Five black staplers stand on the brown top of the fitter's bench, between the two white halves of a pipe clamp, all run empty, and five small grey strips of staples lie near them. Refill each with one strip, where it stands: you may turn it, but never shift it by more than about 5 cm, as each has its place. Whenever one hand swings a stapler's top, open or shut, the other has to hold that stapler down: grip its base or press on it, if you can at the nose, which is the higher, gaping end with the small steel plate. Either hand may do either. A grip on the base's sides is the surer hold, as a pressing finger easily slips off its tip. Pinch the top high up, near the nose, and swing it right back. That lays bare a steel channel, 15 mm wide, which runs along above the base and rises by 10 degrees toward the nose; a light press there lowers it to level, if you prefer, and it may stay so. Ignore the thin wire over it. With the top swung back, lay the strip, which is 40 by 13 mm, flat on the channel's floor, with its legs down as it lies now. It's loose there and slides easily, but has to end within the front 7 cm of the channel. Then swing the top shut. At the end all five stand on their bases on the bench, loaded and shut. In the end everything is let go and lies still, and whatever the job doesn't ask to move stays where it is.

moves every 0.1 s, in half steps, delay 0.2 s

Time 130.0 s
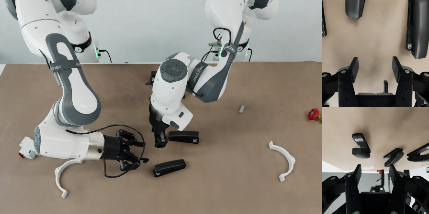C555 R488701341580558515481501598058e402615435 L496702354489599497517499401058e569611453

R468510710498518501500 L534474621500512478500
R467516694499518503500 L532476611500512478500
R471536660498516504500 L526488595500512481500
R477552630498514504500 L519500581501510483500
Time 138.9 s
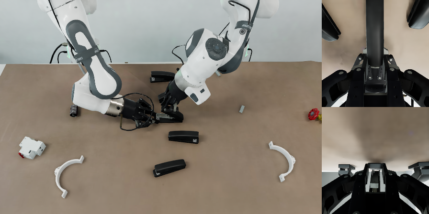C555 R499720385586552502498500600029e405598451 L504699385459591504501505400026e584590476

R492510495 L605458503490500499490
R492510495 L609470503490500499490
R492510495 L614480502490498499490
R493508497 L614494502491498501490
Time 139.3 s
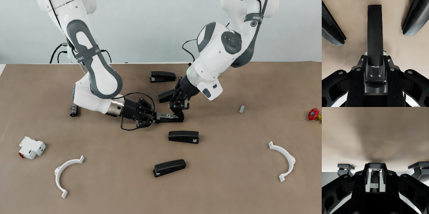C555 R499720385585552502498500600029e405598451 L514694385459591504500504400027e587587481

R496506498 L613504505491498501490
R499504498 L611516506492498498490
R499504498 L609526505492496498490
R499504498 L601538505492496498490
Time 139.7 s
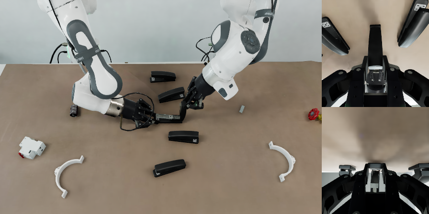C555 R498721385585553501498500600029e405598451 L524694385458591504499504400027e590586484

R500504500 L599548505492496498490
R500504500 L591562505492498495490
L583568503492498495490
L564556503492498495490
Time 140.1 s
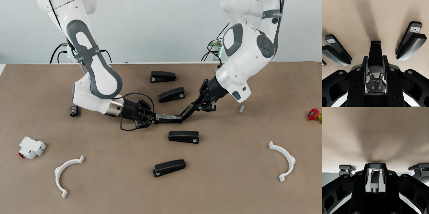C555 R498721385585553501498500600029e405598451 L537698385457590504500504400027e592585485

L550558500492498498490
L539556501492498498490
L534556501492496495490
L532554501492496495490
